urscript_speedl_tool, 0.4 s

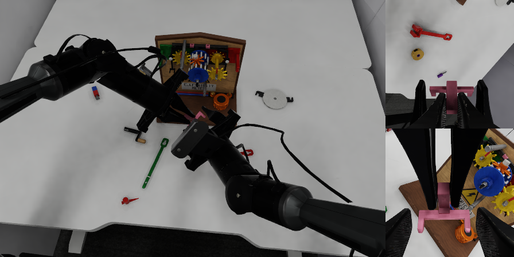R 10 513 312, -37 40 84, 63 -56 54, 59. L -13 493 317, 69 72 -3, 62 -57 54, 9. Camera 702, 0 87 50, 100 0 0

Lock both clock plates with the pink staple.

speedl(in_tool([0.004, 0.001, -0.047, 0.00, 0.00, 0.00]), a=5) # right
rq_move(103) # right
speedl(in_tool([-0.019, -0.003, -0.072, 0.10, 0.02, 0.15]), a=5) # left
rq_move(255) # left
